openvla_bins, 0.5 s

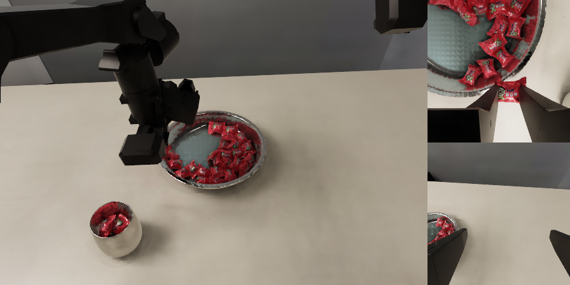R 266 -162 376, -7 -9 99, 99 -8 6, 86. L -96 11 528, 13 70 70, -6 71 -70, 18. Camera 464, -3 -71 -70

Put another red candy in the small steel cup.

128 128 128 128 128 128 255 97 170 62 132 177 196 40
